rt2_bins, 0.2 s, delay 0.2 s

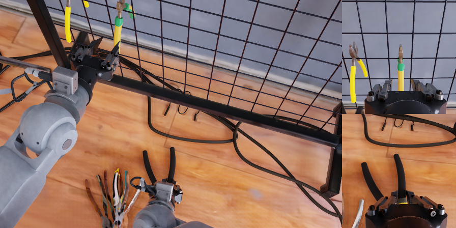R 448 58 16, 59 -4 -81, -6 -100 1, 17. L 643 221 429, 91 -16 -38, -17 -99 0, 40. Camera 122 15 1254, 40 5 -92, 12 -99 0

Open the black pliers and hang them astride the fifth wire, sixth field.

0 129 127 132 129 128 128 255 124 126 123 137 124 121 149
